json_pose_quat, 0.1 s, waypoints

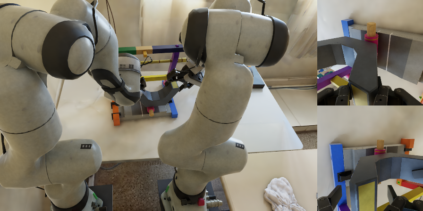R 475 -220 162, 9 53 -84, -8 85 52, 81. L 465 -58 156, 42 -47 -78, -6 84 -53, 40. Camera -317 -1 922, 66 -13 -74, -12 -99 7
{"right": {"position": [0.475, -0.220, 0.162], "rotation": [0.056, -0.028, 0.960, 0.275], "gripper": 0.081}, "left": {"position": [0.465, -0.058, 0.156], "rotation": [0.197, -0.087, 0.939, -0.266], "gripper": 0.040}}

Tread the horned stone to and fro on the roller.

{"right": {"position": [0.474, -0.228, 0.177], "rotation": [0.055, -0.027, 0.959, 0.277], "gripper": 0.079}, "left": {"rotation": [0.196, -0.094, 0.939, -0.267], "gripper": 0.001}}
